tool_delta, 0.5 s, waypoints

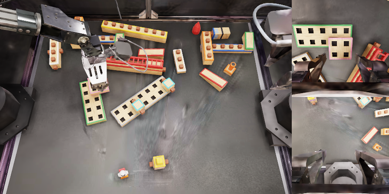R 271 428 247, -31 95 -2, 4 3 100, 54. L -152 666 368, -2 100 -1, -27 0 96, 68. Camera 729, 0 91 41, 100 0 0

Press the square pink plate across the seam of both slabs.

R485502507498500495499 L494499495500498500501
